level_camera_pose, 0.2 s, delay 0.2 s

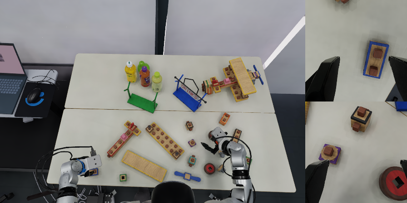R 259 971 281, -53 65 54, 72 1 69, 81. L -297 962 148, 17 96 21, 31 15 -94, 52. Camera 1048, -1 90 44, 100 2 0
R565743320447565554572501569081 L426740287517596521531515406052

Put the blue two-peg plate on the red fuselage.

R565743320447565554572500569081 L421743283507600507520506402053
